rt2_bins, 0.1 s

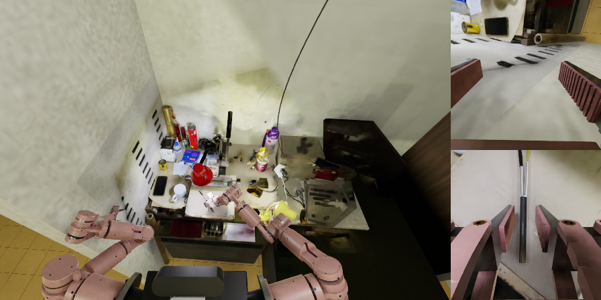R 494 6 42, 40 27 -88, 55 -84 0, 24. L 328 444 177, 55 1 -83, -83 -1 -55, 81. Camera -75 -69 1186, 66 -2 -75, 0 -100 2

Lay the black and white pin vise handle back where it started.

0 129 126 127 128 128 129 180 128 128 128 128 128 128 1
